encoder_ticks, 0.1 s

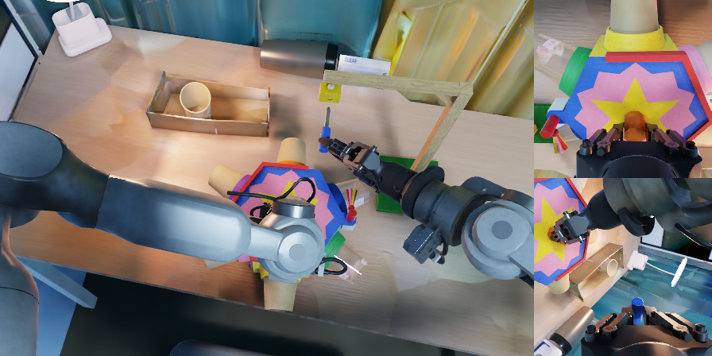R joints 23 23 -74 113 -30 7 -8, 528 -33 336, 52 74 -41, -3 50 86, 16. L joints -19 -69 80 -103 45 8 74, 480 14 145, 47 4 -88, -7 100 1, 30. Camera 120 -13 1089, 40 7 -91, 18 -98 0
2313,2314,1209,3338,1712,2129,1958,16,1833,1265,2957,876,2561,2142,2887,30

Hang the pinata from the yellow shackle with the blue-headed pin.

2313,2314,1209,3338,1712,2129,1958,0,1779,1293,3006,843,2565,2070,2795,0
